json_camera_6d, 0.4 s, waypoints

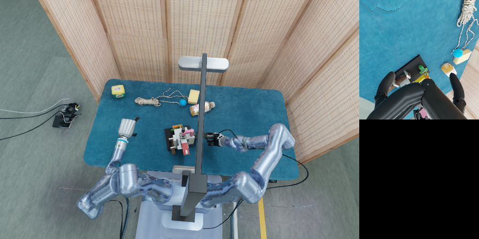R 140 97 1262, -85 -51 16, 21 -4 98, 88, tips -41 83 131, -51 153 137, -53 87 95, -55 85 65, -70 83 53. L -259 45 1240, 53 8 85, 19 -98 -3, 87, tips 29 82 135, 43 154 140, 38 76 82, 48 74 63, 62 70 51. Camera 1297, 2 -47 -88
{"right": {"position": [0.140, 0.097, 1.262], "rotation": [0.489, -0.861, -0.140, 0.207, -0.041, 0.978], "gripper": 0.088, "thumb": [-0.041, 0.083, 0.131], "index": [-0.051, 0.153, 0.137], "middle": [-0.053, 0.087, 0.095], "ring": [-0.055, 0.085, 0.065], "little": [-0.070, 0.083, 0.053]}, "left": {"position": [-0.259, 0.045, 1.240], "rotation": [-0.826, -0.180, 0.534, 0.194, -0.981, -0.030], "gripper": 0.087, "thumb": [0.029, 0.082, 0.135], "index": [0.043, 0.154, 0.140], "middle": [0.038, 0.076, 0.082], "ring": [0.048, 0.074, 0.063], "little": [0.062, 0.070, 0.051]}}

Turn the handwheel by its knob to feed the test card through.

{"right": {"position": [0.142, 0.106, 1.257], "rotation": [0.489, -0.861, -0.139, 0.201, -0.044, 0.979], "gripper": 0.094, "thumb": [-0.041, 0.083, 0.130], "index": [-0.051, 0.152, 0.137], "middle": [-0.052, 0.087, 0.095], "ring": [-0.055, 0.085, 0.065], "little": [-0.070, 0.083, 0.053]}, "left": {"position": [-0.259, 0.045, 1.240], "rotation": [-0.823, -0.187, 0.537, 0.205, -0.978, -0.027], "gripper": 0.091, "thumb": [0.029, 0.083, 0.135], "index": [0.043, 0.153, 0.140], "middle": [0.038, 0.076, 0.082], "ring": [0.048, 0.074, 0.063], "little": [0.062, 0.070, 0.051]}}
